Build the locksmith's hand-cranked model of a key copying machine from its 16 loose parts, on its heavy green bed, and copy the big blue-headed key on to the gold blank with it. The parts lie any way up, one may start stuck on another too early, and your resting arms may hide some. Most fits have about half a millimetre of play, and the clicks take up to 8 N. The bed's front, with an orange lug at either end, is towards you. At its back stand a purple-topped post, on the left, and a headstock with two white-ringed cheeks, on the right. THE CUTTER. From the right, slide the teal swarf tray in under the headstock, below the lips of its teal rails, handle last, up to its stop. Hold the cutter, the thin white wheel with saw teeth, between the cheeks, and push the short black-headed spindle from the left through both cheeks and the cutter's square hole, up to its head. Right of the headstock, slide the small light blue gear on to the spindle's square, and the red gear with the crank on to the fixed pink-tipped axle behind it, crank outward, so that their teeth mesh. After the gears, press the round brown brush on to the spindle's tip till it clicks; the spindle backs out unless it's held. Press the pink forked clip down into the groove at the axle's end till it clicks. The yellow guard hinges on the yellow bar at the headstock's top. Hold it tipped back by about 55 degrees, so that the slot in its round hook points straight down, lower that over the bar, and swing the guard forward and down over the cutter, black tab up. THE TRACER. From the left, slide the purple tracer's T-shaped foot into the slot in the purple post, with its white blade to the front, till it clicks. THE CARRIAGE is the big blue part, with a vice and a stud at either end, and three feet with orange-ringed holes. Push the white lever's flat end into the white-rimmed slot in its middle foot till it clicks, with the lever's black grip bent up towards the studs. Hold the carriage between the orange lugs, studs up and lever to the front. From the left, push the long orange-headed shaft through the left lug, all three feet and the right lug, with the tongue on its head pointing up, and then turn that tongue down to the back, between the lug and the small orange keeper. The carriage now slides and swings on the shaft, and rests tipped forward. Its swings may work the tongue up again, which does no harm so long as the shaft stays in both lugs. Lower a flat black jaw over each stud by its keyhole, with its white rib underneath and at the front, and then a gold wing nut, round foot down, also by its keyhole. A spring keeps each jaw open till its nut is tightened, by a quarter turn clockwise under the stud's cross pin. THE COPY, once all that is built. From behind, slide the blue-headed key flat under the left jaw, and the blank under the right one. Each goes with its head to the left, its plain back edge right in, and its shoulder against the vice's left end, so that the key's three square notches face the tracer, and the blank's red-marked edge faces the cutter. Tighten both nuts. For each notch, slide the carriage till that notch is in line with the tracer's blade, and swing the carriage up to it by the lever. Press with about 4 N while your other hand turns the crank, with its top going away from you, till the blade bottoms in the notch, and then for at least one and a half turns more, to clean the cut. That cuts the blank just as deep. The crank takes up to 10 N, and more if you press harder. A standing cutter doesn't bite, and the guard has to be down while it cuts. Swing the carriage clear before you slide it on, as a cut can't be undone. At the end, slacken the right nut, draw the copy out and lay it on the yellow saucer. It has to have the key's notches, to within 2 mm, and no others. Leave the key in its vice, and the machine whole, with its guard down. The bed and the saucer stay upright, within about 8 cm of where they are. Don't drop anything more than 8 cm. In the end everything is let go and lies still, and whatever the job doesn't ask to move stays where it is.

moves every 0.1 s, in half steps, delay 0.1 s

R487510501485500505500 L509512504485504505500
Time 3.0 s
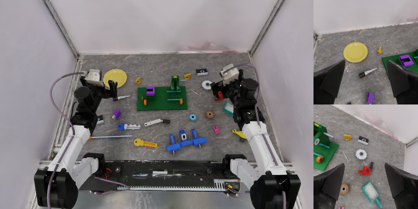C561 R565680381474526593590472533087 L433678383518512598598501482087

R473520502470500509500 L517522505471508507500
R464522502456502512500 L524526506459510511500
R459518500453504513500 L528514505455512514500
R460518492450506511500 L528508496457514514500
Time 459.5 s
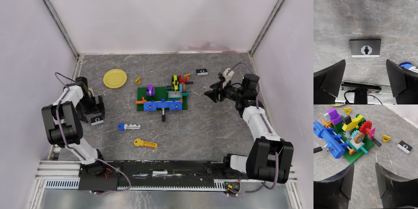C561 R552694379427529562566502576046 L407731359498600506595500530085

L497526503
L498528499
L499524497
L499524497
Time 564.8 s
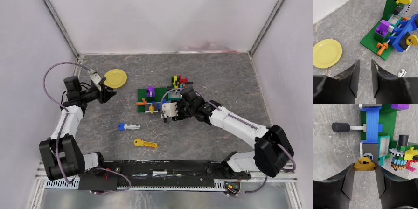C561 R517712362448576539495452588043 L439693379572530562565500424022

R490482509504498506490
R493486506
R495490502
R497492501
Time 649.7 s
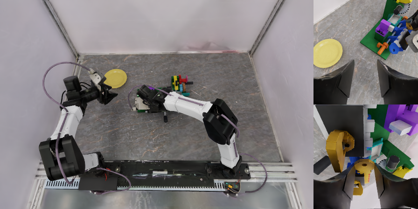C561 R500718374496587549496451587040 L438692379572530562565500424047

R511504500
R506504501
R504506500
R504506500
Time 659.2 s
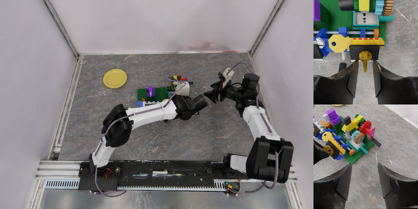C561 R552694379427529562565502576056 L518711366495568573600501507029

hold
hold
hold
hold
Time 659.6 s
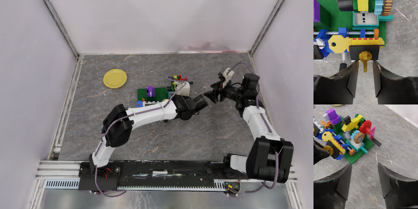C561 R552694379427529562565502576056 L518711366495568573600502506029

L500502500500500500471
L500500500500498500471
L500500500500498500480
L500500500500498500494
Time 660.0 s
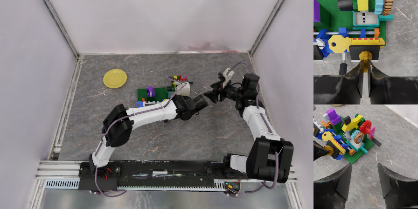C561 R552694379427529562565502576056 L518711366494568573600502505006

L500500500500498500494
L500498500500500500494
hold
hold
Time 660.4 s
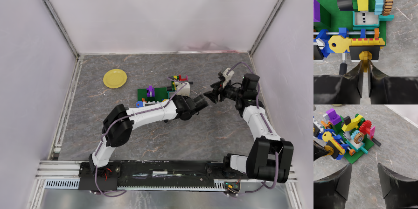C561 R552694379427529562565502576056 L518711366494568573600503505006

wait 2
L501504503494500498494
L499510506491502496494
L499512506489502495494
L499512506488504497494
L500512504490504498494
L502512505491518507494
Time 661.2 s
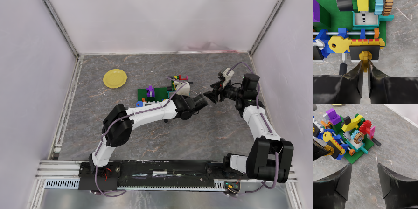C561 R552694379427529562565502576056 L518712366495569573600502505006

L502510505491530516494
L502510505491542522494
L502510505492546525494
L502512505492550525494
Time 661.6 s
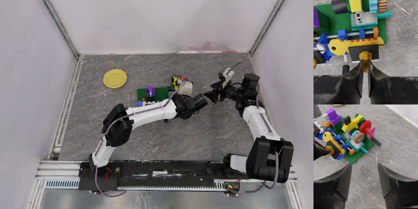C561 R552694379427529562565502576056 L519712366498569572599510494006

L503512503492550525494
L501512503492552525494
L501512503492552525494
L501510503492552525494
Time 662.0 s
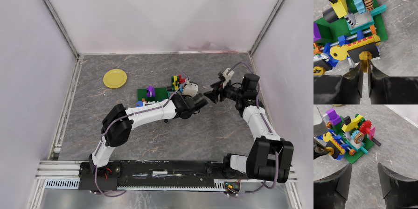C561 R552694379427529562565502576056 L519712366503570571593523472006

L501510503494552525494
L501510503493552527494
L499510502494552525494
L499508502493552527494
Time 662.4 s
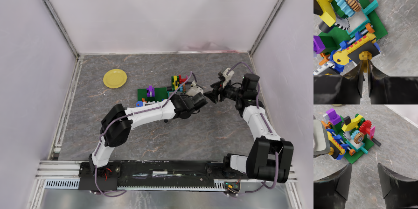C561 R552694379427529562565502576056 L520712366509572569581535453006

L500508500494554525494
L500508500492554525494
L498508499492554525494
L498506499492554525494
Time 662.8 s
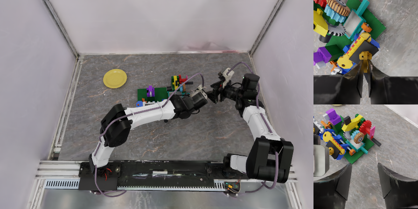C561 R552694379427529562565502576056 L520713365514575565562544436006

L498506499492554525494
L498506499494554525494
L497506497493554527494
L497506497491552527494
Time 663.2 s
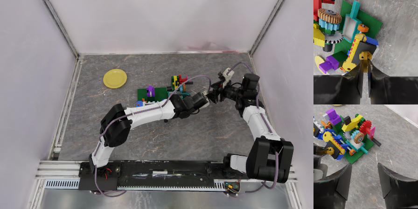C561 R552694379427529562565502576056 L520713365517578561540551424006

L496506498491554527494
L496506498491554527494
L497504497492556529494
L496504498492554529494
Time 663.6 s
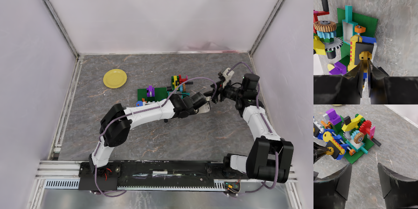C561 R552694379427529562565502576056 L520713364520581555516553417006

L496504498493554527494
L498504499493540521494
L497504501496528516494
L497502501496518509494
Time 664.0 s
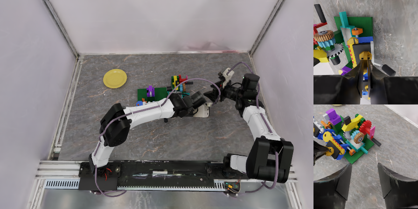C561 R552694379427529562565502576056 L520714363521584550495552415006

L497502501497514507494
L497502501498512506494
L497502501496510505494
L497502501496508505494
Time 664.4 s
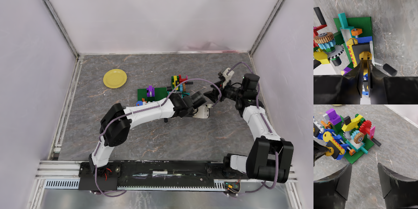C561 R552694379427529562565502576056 L520714363522584549491552415006

L497502501497506503494
hold
hold
hold
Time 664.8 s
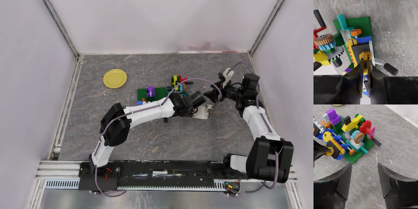C561 R552694379427529562565502576056 L520714363522585547487551415006

hold
hold
L499502502500500500515
L499502502500498500515
L499502502500498500514
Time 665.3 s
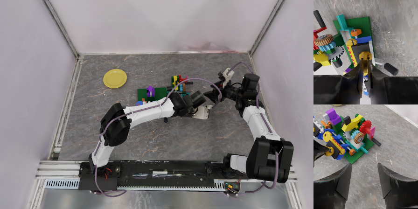C561 R552694379427529562565502576056 L519714364521586547486550415012

L507498494
L517490485501500492500
L516490487501500492500
L515490489501500492500
L515490491501500492500
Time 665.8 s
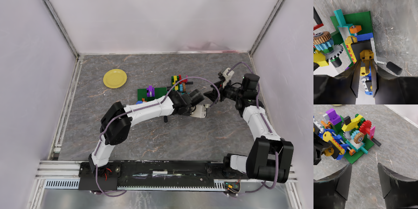C561 R552694379427529562565502576056 L517715365519587546485549414020

L511490494501498492500
L505490498501498494500
L503492499
L500492500
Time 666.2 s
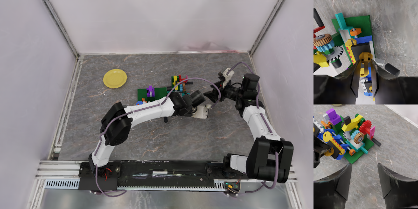C561 R552694379427529562565502576056 L519715364520586547487550414020

L498492499
L498492499
L498492499
L500494500
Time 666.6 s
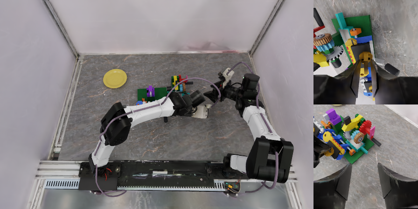C561 R552694379427529562565502576056 L519715364521586547487550414020

hold
hold
hold
hold
R489498511505486493480 L482488497
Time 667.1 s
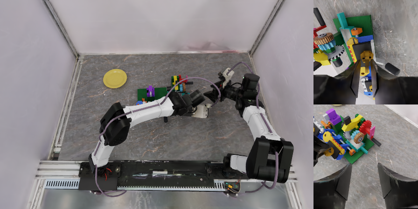C561 R552694379427529562565502576056 L519714364521586547488550414020

R480496522509472484480 L464472493
R472492536515458480485 L440462498494494493500
R465490537518448477500 L428452506490490487500
R456496531521444481500 L421468527483484478500
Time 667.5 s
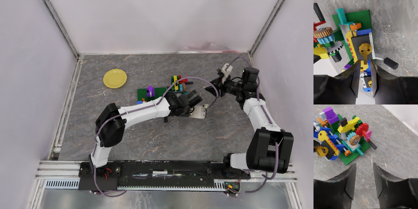C561 R552693386424531557559495581037 L515710362523586546489550414020

R452500525521442485500 L419488548479478472500
R448508521523442488500 L422510556475476468500
R447512523523442492500 L433516556474478463500
R442524523528442496500 L440508550479480458500
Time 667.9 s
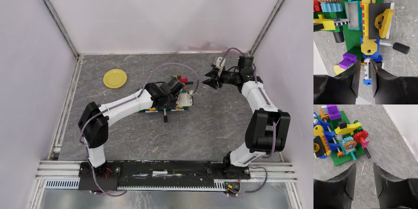C561 R548692395416533542537480591037 L501706370528586542506543410020

R442534523528444501500 L444498546483480454500
R439546520528446505500 L443490543486480451500
R439550522531448509500 L444484544488482447500
R449532507524460510500 L470488531491490459500
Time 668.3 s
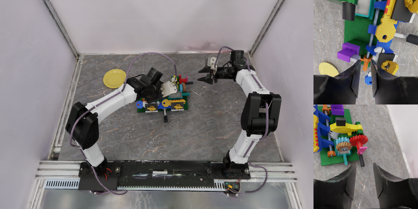C561 R542698403409532526515468593037 L487707377539583540525532409020

R449534507525462513500 L467488527493490460500
R447538506524462515500 L464486524496492459500
R452526506520468515500 L471490516495494465500
R458538495512476514500 L453482524499490462500
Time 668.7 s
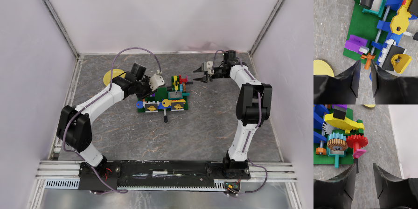C561 R538706408405527515501456590037 L479705381549577540538523410020

R467540481505482513500 L450476525500490459500
R473522482506486511500 L463484515500494465500
R477530484502488512500 L451478514501492461500
R477534482498490510500 L450474511504492460500
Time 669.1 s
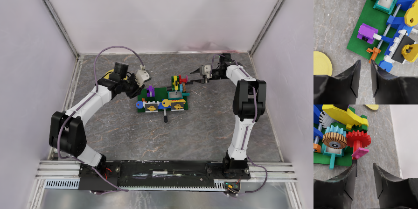C561 R536711409404525510497451587037 L468703384556569545549516414020

R478526480496492509500 L458480506504496465500
R480518481496494509500 L446474505507494464500
R479510478496494509500 L445470503509496463500
R478506480496494509500 L451476497509498465500
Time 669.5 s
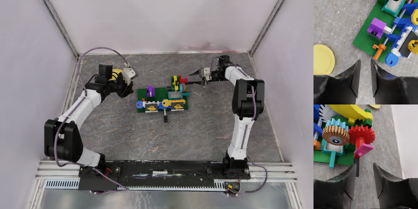C561 R535715410404525510496450586037 L459700384563559551557510418020

R478502480494494508500 L445474492510496465500
R479500478492494508500 L456474490511500468500
R480500476492494509500 L458478486511500470500
R483500480492494508500 L473482493508502475500
